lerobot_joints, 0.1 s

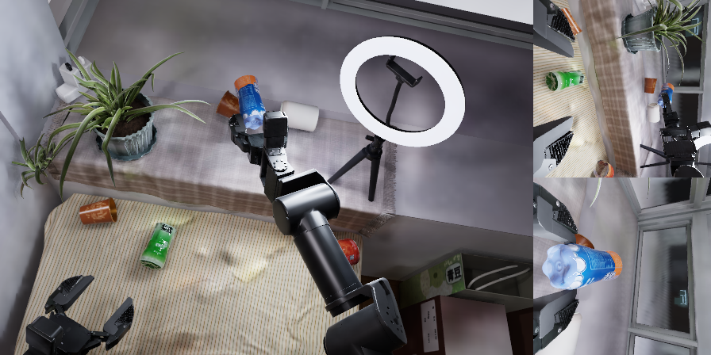R joints -62 -6 52 -50 -49 18 -14, 785 2 312, 90 30 -32, 31 -95 -1, 66. L joints 54 23 18 -149 24 22 -11, 330 228 267, 87 -32 -38, -35 -94 0, 82. Camera 167 24 1144, 47 -8 -88, 11 -98 15
{"right_j1.pos": -61.6, "right_j2.pos": -6.5, "right_j3.pos": 51.6, "right_j4.pos": -50.0, "right_j5.pos": -49.0, "right_j6.pos": 17.6, "right_j7.pos": -14.4, "right_grip.pos": 80, "left_j1.pos": 54.3, "left_j2.pos": 23.4, "left_j3.pos": 18.2, "left_j4.pos": -149.4, "left_j5.pos": 23.7, "left_j6.pos": 22.3, "left_j7.pos": -10.8, "left_grip.pos": 100}

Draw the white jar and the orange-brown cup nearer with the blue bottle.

{"right_j1.pos": -60.7, "right_j2.pos": -4.8, "right_j3.pos": 52.2, "right_j4.pos": -44.9, "right_j5.pos": -47.8, "right_j6.pos": 14.0, "right_j7.pos": -12.6, "right_grip.pos": 72, "left_j1.pos": 54.3, "left_j2.pos": 23.4, "left_j3.pos": 18.2, "left_j4.pos": -149.4, "left_j5.pos": 23.7, "left_j6.pos": 22.3, "left_j7.pos": -10.8, "left_grip.pos": 100}
